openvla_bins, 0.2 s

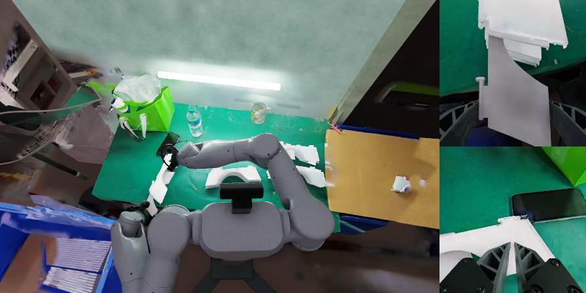R -233 65 1252, -48 10 87, 53 -76 38, 4. L -330 303 1176, 2 1 100, 93 36 -2, 74. Camera 1198, -2 -46 -89

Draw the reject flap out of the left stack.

128 128 128 128 128 128 14 128 128 128 128 128 128 187
